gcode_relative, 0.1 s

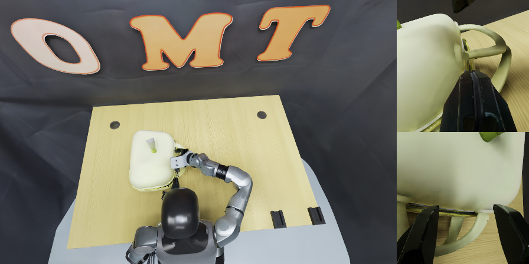R 359 44 180, 44 64 -63, 79 6 61, 45. L 264 50 115, 100 -9 0, -9 -94 -33, 0. Camera -84 -29 1156, 50 -3 -86, -5 -100 1

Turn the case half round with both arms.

T1 G91 G1 X0.5 Y-3.0 Z-3.5 A-2.9 B-0.4 C1.6 S45.5
